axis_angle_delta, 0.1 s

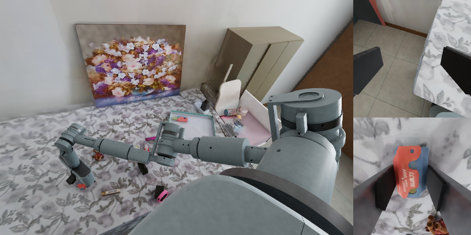R 539 -59 17, -1 0 -100, 99 15 -1, 43. L 526 399 109, 69 0 -73, 0 -100 0, 88. Base. Head -48 52. Camera 106 -43 862, 37 -56 -74, -72 -67 15

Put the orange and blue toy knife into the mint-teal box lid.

right position: -0.1 0.3 1.0; rotation: 0.07 -0.41 0.91 0.5; gripper: 4.0
left rotation: -0.93 -0.33 0.17 0.1; gripper: 8.7
base: 0.0 0.0 0.0
head: 0.1 0.0
